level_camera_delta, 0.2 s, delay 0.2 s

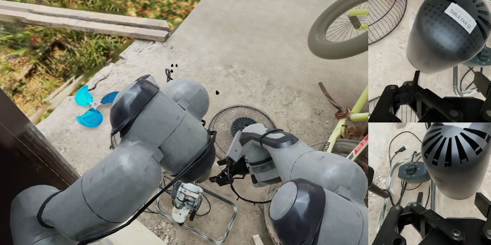R 114 1045 386, -70 71 5, 40 33 86, 86. L -17 1045 465, 37 84 -39, -39 -24 -89, 88. Camera 1141, 0 87 50, 100 0 0

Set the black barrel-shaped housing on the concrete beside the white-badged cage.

R482511520502499501499 L515515496499501500501
